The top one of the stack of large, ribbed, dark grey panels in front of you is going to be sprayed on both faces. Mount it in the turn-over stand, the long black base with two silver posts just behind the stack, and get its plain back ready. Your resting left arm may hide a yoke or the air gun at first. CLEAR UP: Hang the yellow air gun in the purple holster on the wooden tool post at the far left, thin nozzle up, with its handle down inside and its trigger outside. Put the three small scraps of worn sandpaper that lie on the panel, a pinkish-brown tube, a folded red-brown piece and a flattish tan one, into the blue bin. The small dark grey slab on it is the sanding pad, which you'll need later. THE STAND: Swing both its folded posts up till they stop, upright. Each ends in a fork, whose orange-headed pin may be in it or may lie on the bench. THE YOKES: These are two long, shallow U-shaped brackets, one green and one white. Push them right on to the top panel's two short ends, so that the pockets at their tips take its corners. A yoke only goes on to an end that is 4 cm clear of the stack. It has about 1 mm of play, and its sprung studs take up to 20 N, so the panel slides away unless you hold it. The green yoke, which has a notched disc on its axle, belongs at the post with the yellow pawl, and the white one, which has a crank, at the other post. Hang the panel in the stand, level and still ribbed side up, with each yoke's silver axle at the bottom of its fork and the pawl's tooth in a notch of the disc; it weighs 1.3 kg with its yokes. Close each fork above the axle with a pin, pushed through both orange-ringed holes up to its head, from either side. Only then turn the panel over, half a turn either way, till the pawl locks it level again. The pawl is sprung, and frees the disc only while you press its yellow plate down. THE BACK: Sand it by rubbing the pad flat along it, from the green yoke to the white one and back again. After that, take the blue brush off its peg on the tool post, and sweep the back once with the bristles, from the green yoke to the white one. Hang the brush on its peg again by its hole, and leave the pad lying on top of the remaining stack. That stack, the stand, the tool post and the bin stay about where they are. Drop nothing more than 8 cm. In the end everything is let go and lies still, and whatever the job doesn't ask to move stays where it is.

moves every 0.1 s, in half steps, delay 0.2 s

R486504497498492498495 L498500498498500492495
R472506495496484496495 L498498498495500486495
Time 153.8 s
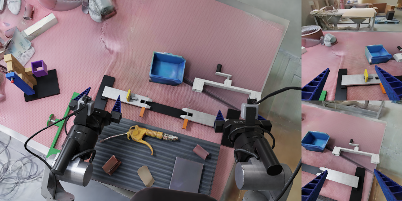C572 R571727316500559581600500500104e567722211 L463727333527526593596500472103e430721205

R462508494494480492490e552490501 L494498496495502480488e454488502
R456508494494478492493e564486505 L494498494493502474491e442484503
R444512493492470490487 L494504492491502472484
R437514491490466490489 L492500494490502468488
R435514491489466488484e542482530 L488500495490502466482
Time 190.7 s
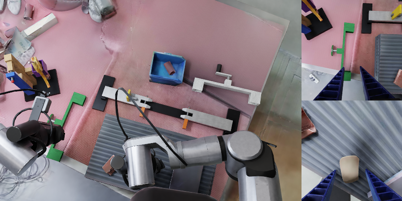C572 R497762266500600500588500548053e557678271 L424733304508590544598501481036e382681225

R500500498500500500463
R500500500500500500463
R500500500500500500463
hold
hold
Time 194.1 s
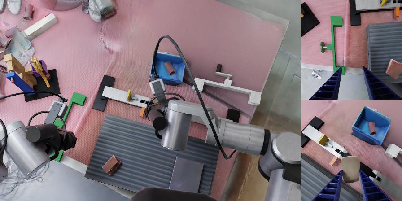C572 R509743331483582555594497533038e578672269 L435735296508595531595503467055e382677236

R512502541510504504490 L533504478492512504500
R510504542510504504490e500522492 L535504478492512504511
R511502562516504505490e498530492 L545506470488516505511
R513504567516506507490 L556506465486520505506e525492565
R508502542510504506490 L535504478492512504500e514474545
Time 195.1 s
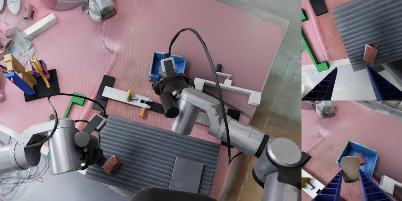C572 R515743360481562576597498526038e576680267 L456737282504599511584503445068e393677260

R500536550510502506490 L541508470488516507500
R504544550508504504490 L550508468486518505500
R509530530504504502490 L531504480492510504500
R501528516e474522495 L514518491e513478519
R499534512 L508530494498502500500e501472514
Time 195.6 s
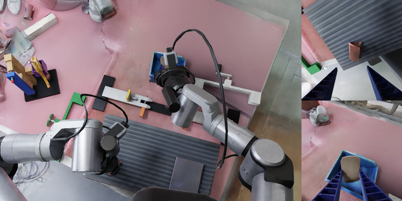C572 R516750370481556580597500524038e568685267 L465739276501600503577501436068e402678270

R494536508 L502528496
R500526510 L504522496498504502500
R498522506 L506520496e506488510
R498518504 L504516498e505478512
R496514504 L500512500
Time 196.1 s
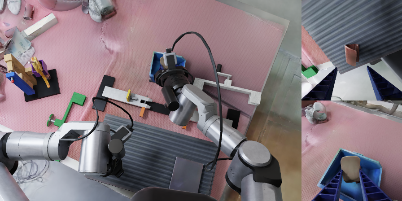C572 R516757373481556580597500523038e562689266 L467745275501600501575500434068e404676272

R496512504 L502510498
R496508504 L504510498
R494508504 L504510498e504488508
R494508504 L504510496498502500500e504484510
R496504502 L500506498
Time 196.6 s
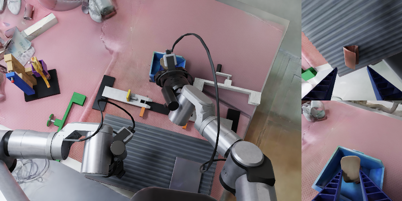C572 R516761374481556580597500523038e558689266 L467748274500600501575500434068e405674274

R498500502500500500516
R496498502500500500516
R494498502502500500514
R492498500
R494500498
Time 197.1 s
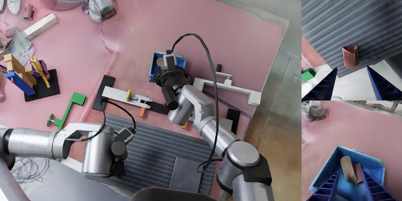C572 R516761374481556581597500523052e556690266 L467749274500600501575501434068e405673274

R496500498
R496500498
hold
hold
hold
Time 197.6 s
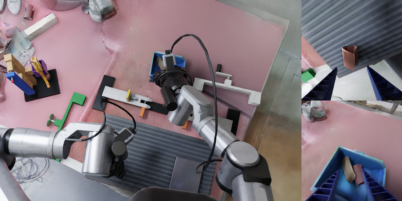C572 R515761374481556581597500523053e558689266 L467749274500600501575500434068e405673274

hold
R500488494 L496504500500496500500
R501478488 L494506502500494500500
R505456480 L492518502500494500500
R505442470 L494530502500494500500
R503448474 L494528500
R519464477496502502500 L498530498
R547472478490510500500 L500538500
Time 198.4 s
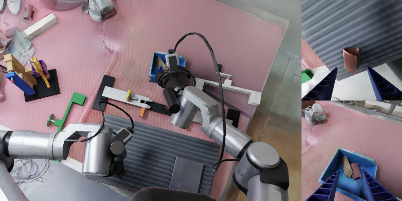C572 R518750368482556581598500522053e571687265 L466754275500600500578500437068e404675273

R553472481492510498500 L498536498
R550482490494510500500 L498520498500500502460
R562496493490512500500 L498506500500500502460
R568502495490514500500 L498500500500498500460
R568500497490514500500e522498491 L498500502500498500460
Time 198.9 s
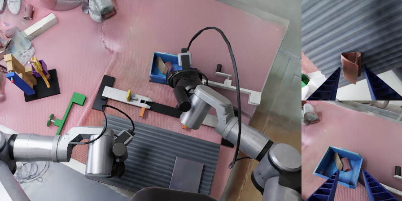C572 R532748364490563577599502512053e580684264 L467760274500600500577500437041e405678272

R566502495490514500500e518500491 L498500502500500500460
R570506495490516500500 L498500502500500500460
R570506495488516501500
R572504497488516501500
R570498499492514498500
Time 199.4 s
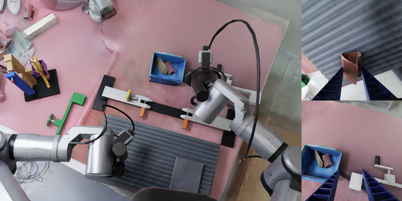C572 R550749362499571571600503498053e586682262 L467760274500600500577500437040e405678272

R570500499492514498500
R570502497490516500500
R570500499490516500500
R570504499490514498500
R568510497490514498500
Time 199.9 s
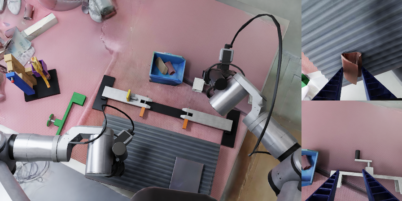C572 R568750361509577563599502485053e589679261 L466760274500600500578500437040e405678272

R562512497492514500500e496506500
R538506500496508500500e494508500
R512522497
R500532500
R502536498498500500500
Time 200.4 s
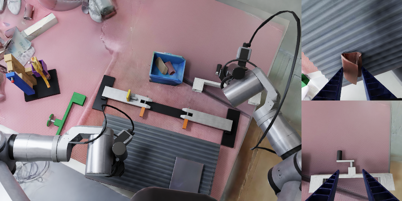C572 R580754361514580558597500476053e588680262 L466760274500600500578500437040e405678272

R502528498
R502522498
R500518500
R500516500
R498514500
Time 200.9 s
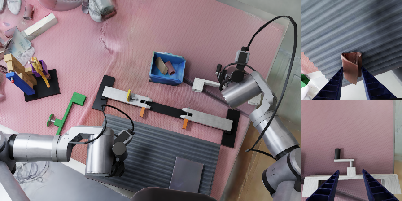C572 R581759360514581557597500476053e586682262 L466760274500600500578500437040e405678272

R500514498498502500500
R500514498
R498512500
R498506500
hold
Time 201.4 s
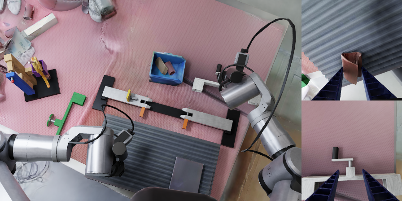C572 R581763360515581557597500475053e584683262 L466760275500600500578500437040e405678272

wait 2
R498510500 L502484502
R498518500 L504470506
R498528498 L511450515
R500530498 L513436521
R500530498 L515434525504500498490
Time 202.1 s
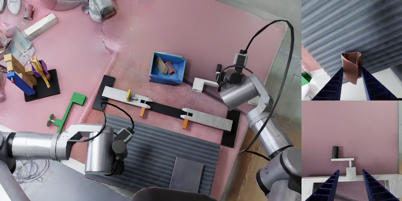C572 R580766360514581557597500475053e582685262 L467752276499600499578500437040e406675274

R502534498 L524454541508498496490
R500538498 L531470555510496494490
R502540496 L533474558512496491490
R502524498 L522484535508498494490e509480512
R502508498500500500460 L524494537508498496490e511486512
